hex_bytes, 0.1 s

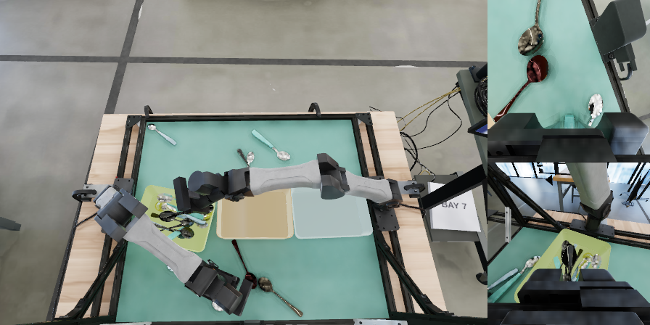R -187 917 250, -79 58 -20, -24 0 97, 3. L -107 1005 39, 19 98 -8, -39 0 -92, 37. Camera 1019, -1 91 42, 100 1 0

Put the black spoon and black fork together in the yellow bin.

7E68038237FF7ED7FDFFF800800800800800800819
